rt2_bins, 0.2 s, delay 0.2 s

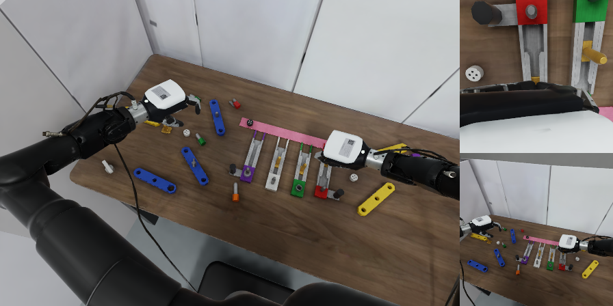R 483 -89 36, 0 0 -100, 4 100 0, 0, tips -41 149 161, -40 162 160, -39 122 101, -55 121 97, -76 122 92. L 447 353 134, 13 -34 -93, 73 -60 32, 47, tips 31 123 178, 29 187 176, 27 120 107, 46 120 106, 67 124 106. Camera 56 99 807, 42 13 -90, 31 -95 0

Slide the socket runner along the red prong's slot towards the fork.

0 132 128 128 128 128 128 255 128 128 128 128 128 128 128 128 128 128 128 128 128 128 128 128 128 128 128 128 128 134 128 128 128 128 128 128 128 128 128 128 128 128 128 128 128
